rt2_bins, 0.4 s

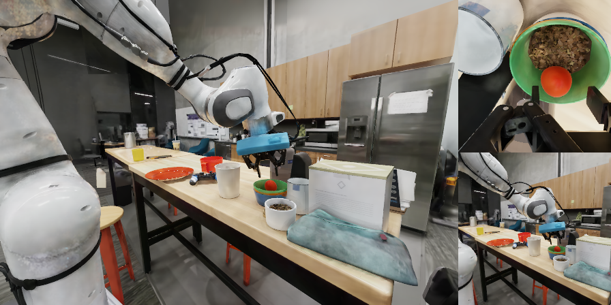R 473 -238 102, 39 -4 -92, -25 96 -15, 55. Camera -87 -420 269, 85 51 -15, 51 -86 -4

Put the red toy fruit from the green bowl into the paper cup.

0 141 128 104 126 128 126 98
